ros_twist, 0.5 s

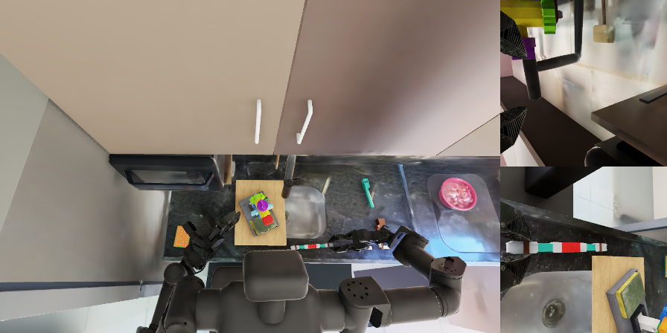R 222 -324 65, -7 75 -65, 100 5 -5, 16. L 318 96 299, 67 -68 30, -18 24 95, 60. Camera 77 58 1347, 39 -1 -92, 0 -100 1

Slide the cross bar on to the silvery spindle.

right_twist: {linear: {x: 0.194, y: 0.101, z: 0.169}, angular: {x: 0.01, y: 0.04, z: 0.42}}
right_gripper: {position: 0.000}
left_twist: {linear: {x: 0.000, y: 0.000, z: 0.000}, angular: {x: 0.00, y: 0.00, z: 0.00}}
left_gripper: {position: 0.060}
